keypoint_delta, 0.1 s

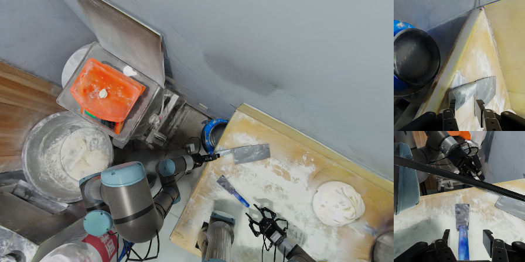R 282 901 -323, -55 64 53, 69 0 72, 53. L 117 986 -62, 82 56 14, 55 -83 9, 34. Camera 1023, 1 100 8, 100 -1 0

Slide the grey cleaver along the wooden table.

R500500500497500497503500503 L497496500498504499502497500
